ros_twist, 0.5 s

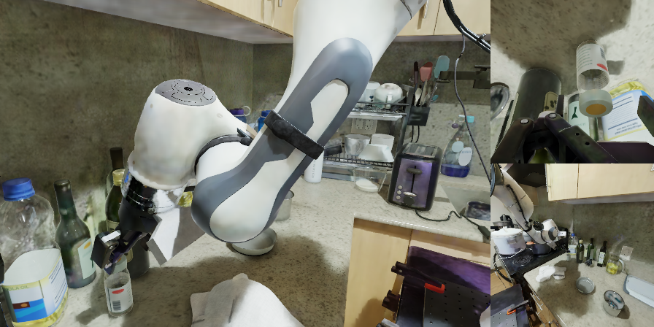R 629 302 139, 47 0 -88, 0 100 -1, 75. Camera 214 579 471, 50 -81 -31, -85 -53 2

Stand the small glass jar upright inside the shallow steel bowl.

twist: {linear: {x: 0.046, y: 0.004, z: -0.074}, angular: {x: 0.00, y: 0.00, z: 0.00}}
gripper: {position: 0.076}
